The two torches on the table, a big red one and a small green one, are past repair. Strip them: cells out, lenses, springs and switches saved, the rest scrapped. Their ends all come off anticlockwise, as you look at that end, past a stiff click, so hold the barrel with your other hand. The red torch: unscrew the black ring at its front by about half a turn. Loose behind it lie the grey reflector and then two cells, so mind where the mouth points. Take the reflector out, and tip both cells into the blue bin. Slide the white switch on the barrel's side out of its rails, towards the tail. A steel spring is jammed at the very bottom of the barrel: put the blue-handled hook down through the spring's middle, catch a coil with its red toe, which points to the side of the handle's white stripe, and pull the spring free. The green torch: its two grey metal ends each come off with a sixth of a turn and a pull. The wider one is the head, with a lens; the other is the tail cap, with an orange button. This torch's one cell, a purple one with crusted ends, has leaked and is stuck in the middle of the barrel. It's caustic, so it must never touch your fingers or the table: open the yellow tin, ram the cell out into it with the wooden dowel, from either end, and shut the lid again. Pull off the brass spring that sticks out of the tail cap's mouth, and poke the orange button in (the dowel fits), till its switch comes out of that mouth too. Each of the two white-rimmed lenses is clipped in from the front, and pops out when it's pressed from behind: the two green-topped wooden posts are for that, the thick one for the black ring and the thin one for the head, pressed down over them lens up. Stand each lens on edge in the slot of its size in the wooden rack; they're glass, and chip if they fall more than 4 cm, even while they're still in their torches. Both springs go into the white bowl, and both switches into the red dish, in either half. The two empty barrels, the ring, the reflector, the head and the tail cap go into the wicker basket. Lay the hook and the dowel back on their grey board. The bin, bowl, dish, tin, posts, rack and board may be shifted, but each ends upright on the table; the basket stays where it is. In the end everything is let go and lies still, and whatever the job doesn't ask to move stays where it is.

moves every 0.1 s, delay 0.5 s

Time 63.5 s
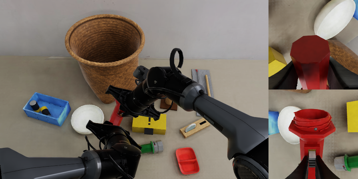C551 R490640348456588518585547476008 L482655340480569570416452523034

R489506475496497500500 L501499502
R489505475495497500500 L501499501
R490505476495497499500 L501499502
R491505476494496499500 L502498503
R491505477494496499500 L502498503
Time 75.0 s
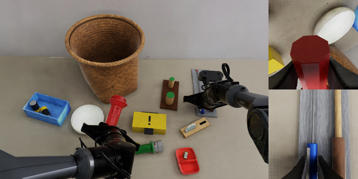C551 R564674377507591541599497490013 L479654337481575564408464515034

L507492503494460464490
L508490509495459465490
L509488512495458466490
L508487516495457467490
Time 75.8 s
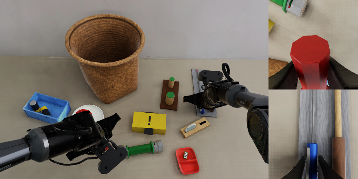C551 R564674377507591541599497489013 L476653330502592539424526441034

L504489523492455470490
R500492499 L503491523490455471490
R500483499 L502494522488455471490
R498465497500498499490 L502497521486455472490
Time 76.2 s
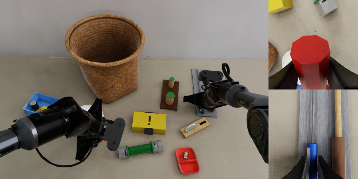C551 R564674377507591541599497489013 L476651334512593535472537411034

R496448495501496499490 L501500520485455473490
R489433489503489496490 L501502518483455473490
R482425484506483494490 L501503517482456473490
R476425473507474491490 L502504515480457473490
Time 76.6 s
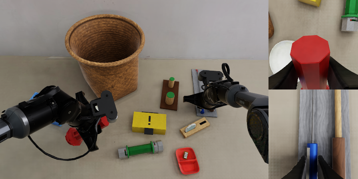C551 R564674377507591541599497489013 L475648341522592533537523410034

R474429461506469488490 L503505514479458474490
R477432454506465485490 L503505512477458474490
R480432452507463484490 L504506510475459474490
R484435450508461482490 L504505509473460473490
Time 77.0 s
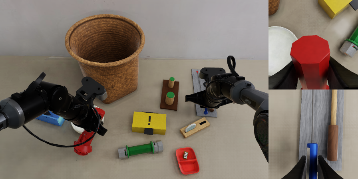C551 R563664371508594535600494495013 L473649345531591528579492439034

R485439447509459482490 L504506508472461472490
R485453441506459483490 L505504508472462471490
R484464436504458484490 L505502509472463471490
R483479438501462487490 L505500512473464471490
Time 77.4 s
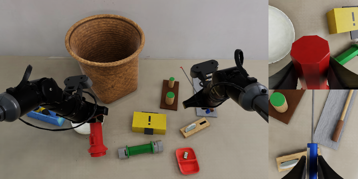C551 R555648359507593537596484523013 L473650347541588523591463481034

R482488441499465490490 L504498513473466471490
R481493461499475495490 L502498512479473477490
R481495479501483498490 L501498511484479482490
R486493493503492501490 L501499508491488490490
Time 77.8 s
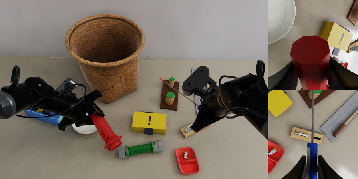C551 R549630337505590543568466565013 L474652349558580519570440540034

R492491499504496502490 L501501505495494495490
R496490501505498503490 L500502503497497497490
R497490502505499503490 L500503502498498498490
R497490502505499503490 L500503502
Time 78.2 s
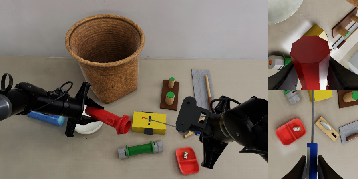C551 R543629319502593538535464587013 L475651352571568521532442575034

R497489503505499503490 L500503502
R497490503504499503490 L500503502
R497493503504499502490 L500502502
R498495503503500501490
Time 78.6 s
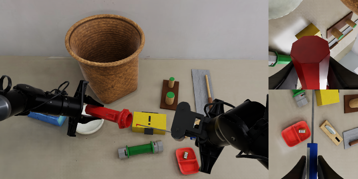C551 R541630318501593537531465588013 L476650352573565523524445580034

R499497503
R499498501
R500499501
hold
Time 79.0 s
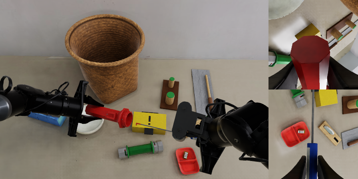C551 R541629317499592539531463588013 L476651353573564523522446581034

hold
R493500505
R485501508
R474505513
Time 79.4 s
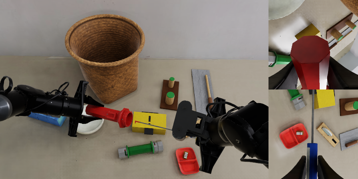C551 R541628318498592540531462587013 L476651353573564523522446581034

R468509516
R462512519499500500490
R459513520
R458514520
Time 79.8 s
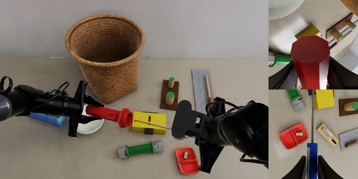C551 R539627318498591541532462587013 L476651353573564523522446581034

R458514520
R463513517
R468512515
R477510511
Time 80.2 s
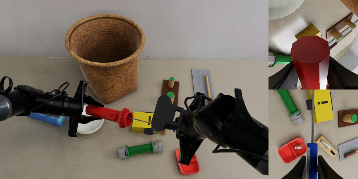C551 R530629323498591541531462587013 L476651353573564523522446581034

R483508509
R487507507
R488507507
R489507506
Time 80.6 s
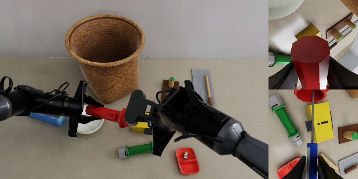C551 R515633330497591541531462587013 L476651353573564523522446581034

R489507506
R492506504
R497505502
R500504501
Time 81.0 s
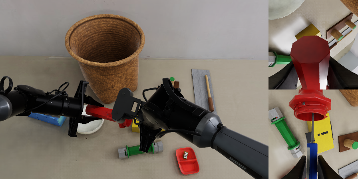C551 R509635333497591541531462587013 L476651353573564523522446581034

R501503501
R502504500
R502504500
R502503500
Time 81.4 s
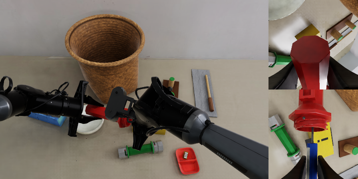C551 R505636335497591541531462587013 L476651353573564523522446581034

R502503500
R502502499
hold
hold
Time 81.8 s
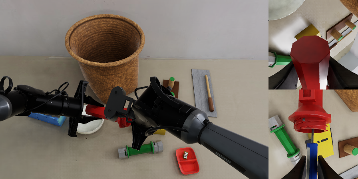C551 R505636335497591541531462587013 L476651353573564523522446581034

R500501496
R499503494
R498504492
R499504490
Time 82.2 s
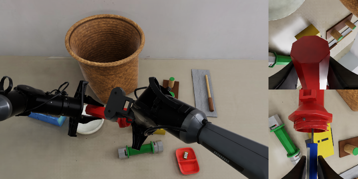C551 R505637335498591541531462587013 L476651353573564523522446581034

R500502491
R502501492
R506499493
R509498492
R513497491
R515496490 L498500501
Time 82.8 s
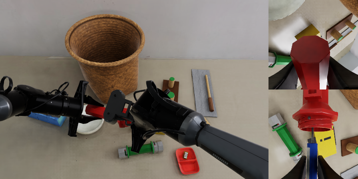C551 R505638334499592540532462587013 L476651353573564523522446581034

R518496490 L497500503
R519496491 L498500502
R517496494
R514496497
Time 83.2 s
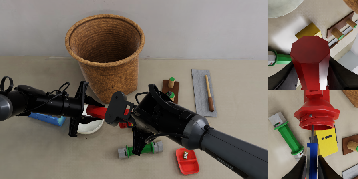C551 R506638332499591541533462586013 L476651352574564522523446581034

R510496503
R508495507
R506495509
R504494511
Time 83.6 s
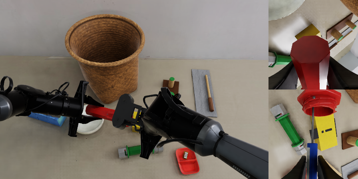C551 R511636329499591541531461587013 L476651353573564523522446581034

R502496508
R502498505
R501500501
R501501499
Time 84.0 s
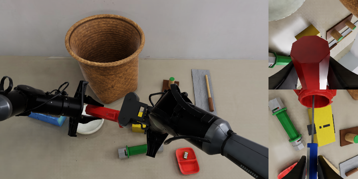C551 R514635330499591541531461587013 L476651353573564523522446581034

R502501495
R503502492
R507501489
R511499488
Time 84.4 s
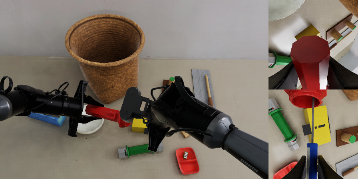C551 R514633333499591541531461587013 L476651353573564523522446581034

R518494486
R525492485
R535490483
R542489481
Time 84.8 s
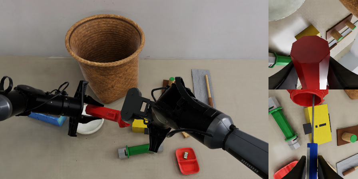C551 R515634332499591541530462587013 L476651353573564523522446581034

R547488478
R549488477
R540490479
R532493483
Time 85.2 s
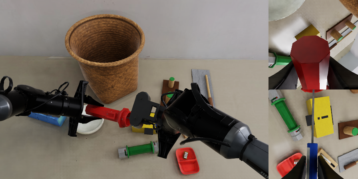C551 R520633328499591541531461587013 L476651353573564523522446581034

R517497489
R508500493
R502501496
R501501496
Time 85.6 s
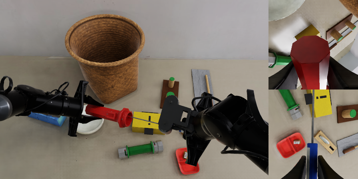C551 R536628321499591541531461587013 L476651353573564523522446581034

R501501497
R501501497
R500501498
hold
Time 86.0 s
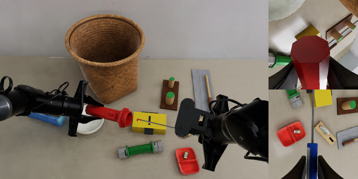C551 R542626319499591541530461587013 L476651353573564523522446581034

hold
hold
hold
R501501508501505501490
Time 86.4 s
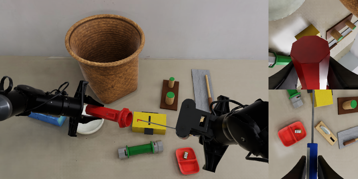C551 R542626318498591541531462587013 L476651353573564523522446581034

R501502517501510503490
R503508537501523508490
R504513555502532512490
R507521567502539515490
R509527571502541515490
R514533569501539515490
R517538567500537515490
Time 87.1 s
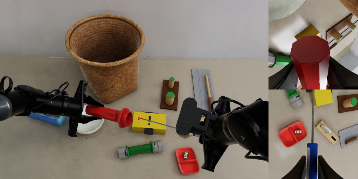C551 R543627320499592540538463585013 L476651353573564523522446581034

R521541564501534514490
R522544561501533514490
R525544559503532514490
R527543558505532513490
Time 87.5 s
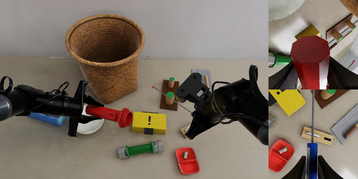C551 R545636339502592539574473561013 L476651353573564523522446581034

R525540551506529511490
R522537545507525509490
R514532531506516505490
R508529521505509502490
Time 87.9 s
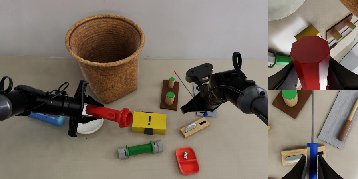C551 R552649356504593536593483532013 L476651353573564523522446581034

R503525513504504500490
R501522510504501500490
R500515506
R500509504
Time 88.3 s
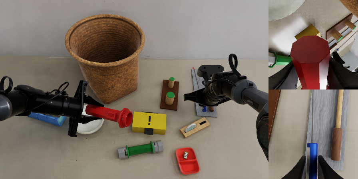C551 R562665372505593537600496495013 L476651353573564523522446581034

R500504503
R500502503
R500503503
R500503503
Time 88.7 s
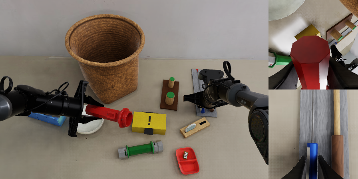C551 R564673376507592540599498489013 L476651353573564523522446581034

R500502502
hold
hold
hold
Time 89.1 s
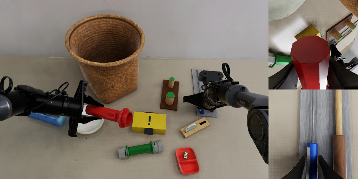C551 R564674376506591540599498489013 L476651353573564523522446581034

R500501500499500500514 L500504491501505504490
R500501500499500500513 L501508482502510507490
R500491500500500500510 L500518462503522514490
R500479500 L500527445504533521490
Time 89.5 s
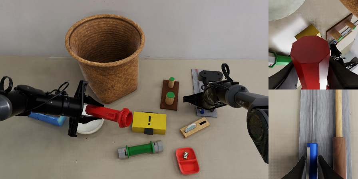C551 R564674377507591541599497489013 L476651353573564523522446581034

R500469500 L496532435505542525490
R500463500 L492533433506546526490
R499471500 L487528441508548525490
R500483499 L485523448509548524490
R500491498 L484515460510549523490
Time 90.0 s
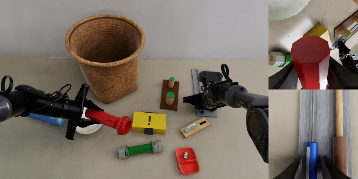C551 R564675377507591541599497489025 L475654347570570516537446576034

R500493498 L485509469511549522490
R500493498 L488501482513549520490
R500493499 L492495493515550519490
R500494499 L498489503517549517490
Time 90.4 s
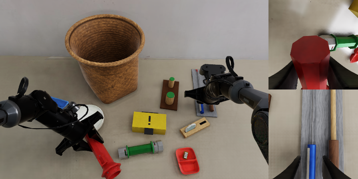C551 R564667377507591541599497490025 L473662328550586491580458542034

R500496500 L502486510518549517490
R500498500 L508485517518549517490
L513485522519549518490
L516490527518548519490
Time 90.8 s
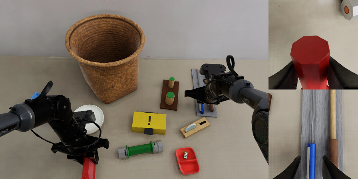C551 R564666377507591541599497490025 L468665318521596481596476488034

L518495530517548520490
L517501533516548522490
L517506535516548524490
L515513535514547526490
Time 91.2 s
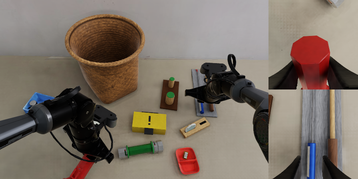C551 R564665377507591541599497489025 L471659321498600496577499437034

L515518537513547527490
L514524535510546527490
L514527534509545527490
L511523526506536522490
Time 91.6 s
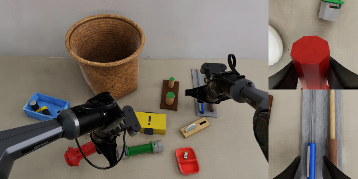C551 R564665377507591541599497489025 L478657330483596520532525409034

L508519519504528518490
L504513510502517511490
L502509504501510507490
L501507501500506504490
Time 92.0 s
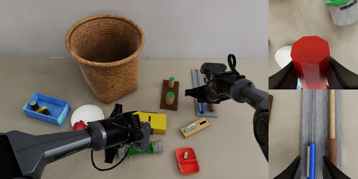C551 R564665377507591541599497489025 L482663340473586543477537410034

L501506500500505503490
L500506500500504503490
L500506500500504502490
L501505500499503502490
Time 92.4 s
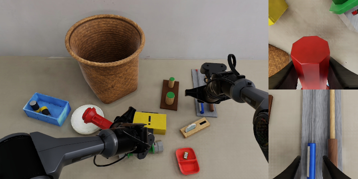C551 R564665377507591541599497489025 L484667346472580554449535422034

L501503500
hold
hold
hold
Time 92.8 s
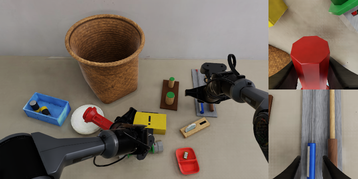C551 R564665377507591541599497489025 L484668346472579555447535423034

hold
L507491502503500497490
L513484504505501495490
L526466507510502490490
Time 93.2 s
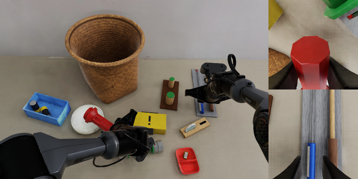C551 R564665377507591541599497489025 L484669346472579555444533424034

L537449509514503485490
L544433510517502480490
L546425509518502477490
L542421508518500474490
L537419507517499473490
L529417507516496470490
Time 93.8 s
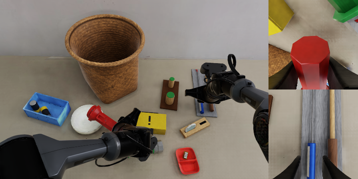C551 R564665377507591541599497489025 L489665347477577559443539427034

L523414508515495468490
L512413512513491465490
L505412515512489462490
L493416524509486457490
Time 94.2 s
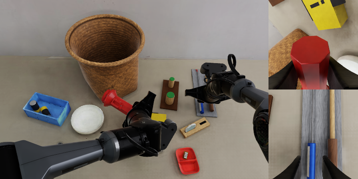C551 R564665377507591541599497489025 L504643350496569573454563438034

L483421532507483454490
L472432545505481451490
L466442552503480449490
L464456560501482449490
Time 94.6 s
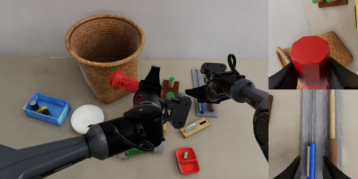C551 R564665377507591541599497489025 L512617352512556582482582446034

L464464565501484450490
L467475569502487452490
L469485571503489455490
L470490572505493456490
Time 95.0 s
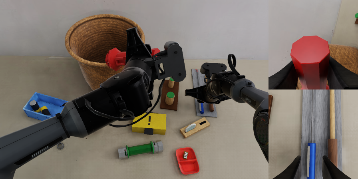C551 R564665377507591541599497489025 L508595365519543589532582453034

L470491572506495457490
L470495566507497461490
L472498560506498465490
L480513542500499475490
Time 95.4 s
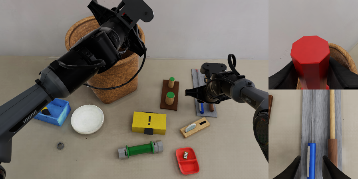C551 R564665377507591541599497489025 L496584387519532593577553465034

L487526528494499484490
L493538513488499492490
L501544505485501498490
L501546501483501501490
